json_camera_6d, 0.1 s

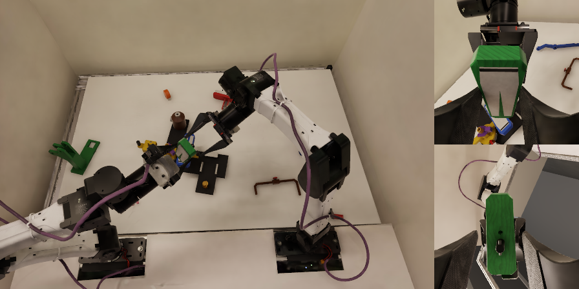R -55 0 735, -75 62 22, 63 78 -4, 55. L -85 21 688, 75 -58 32, 62 79 -3, 44. Camera 945, -1 -51 -86
{"right": {"position": [-0.055, 0.000, 0.735], "rotation": [0.202, -0.107, 0.974, 0.625, 0.779, -0.044], "gripper": 0.055}, "left": {"position": [-0.085, 0.021, 0.688], "rotation": [0.236, -0.220, -0.947, 0.619, 0.785, -0.028], "gripper": 0.044}}

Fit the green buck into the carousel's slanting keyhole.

{"right": {"position": [-0.045, -0.008, 0.722], "rotation": [0.177, -0.104, 0.979, 0.621, 0.783, -0.029], "gripper": 0.056}, "left": {"position": [-0.085, 0.021, 0.688], "rotation": [0.236, -0.220, -0.947, 0.619, 0.785, -0.028], "gripper": 0.028}}
